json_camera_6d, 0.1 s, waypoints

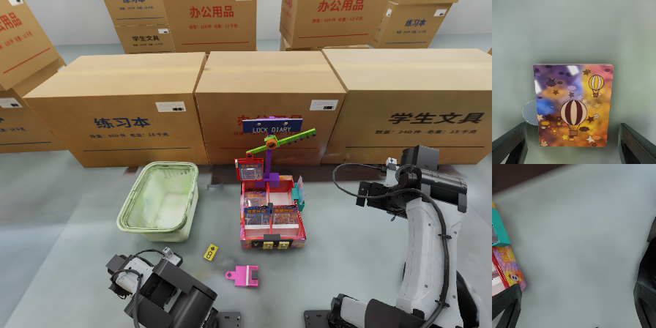R 385 114 602, 18 29 94, 93 25 -26, 97. L -276 421 719, 11 56 82, 89 31 -33, 75. Camera 822, -2 -68 -73
{"right": {"position": [0.385, 0.114, 0.602], "rotation": [0.309, -0.924, 0.228, 0.933, 0.248, -0.260], "gripper": 0.097}, "left": {"position": [-0.276, 0.421, 0.719], "rotation": [0.442, -0.768, 0.464, 0.891, 0.315, -0.327], "gripper": 0.075}}

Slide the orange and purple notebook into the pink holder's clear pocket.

{"right": {"position": [0.385, 0.114, 0.602], "rotation": [0.307, -0.925, 0.224, 0.934, 0.248, -0.255], "gripper": 0.098}, "left": {"position": [-0.270, 0.424, 0.715], "rotation": [0.449, -0.764, 0.463, 0.886, 0.316, -0.338], "gripper": 0.041}}
